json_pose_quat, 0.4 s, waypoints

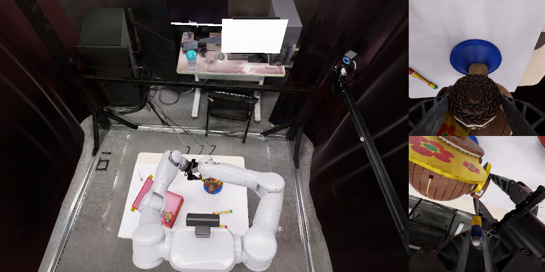R 470 28 277, 42 16 -90, -35 94 0, 11. L 470 33 162, -10 -65 -75, 99 -15 0, 58. Camera -105 -16 1518, 54 3 -84, 4 -100 -1
{"right": {"position": [0.470, 0.028, 0.277], "rotation": [0.224, -0.175, 0.958, 0.041], "gripper": 0.011}, "left": {"position": [0.470, 0.033, 0.162], "rotation": [0.227, 0.710, 0.611, -0.267], "gripper": 0.058}}

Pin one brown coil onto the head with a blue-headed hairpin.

{"right": {"position": [0.470, 0.029, 0.268], "rotation": [0.222, -0.175, 0.958, 0.042], "gripper": 0.000}, "left": {"gripper": 0.056}}
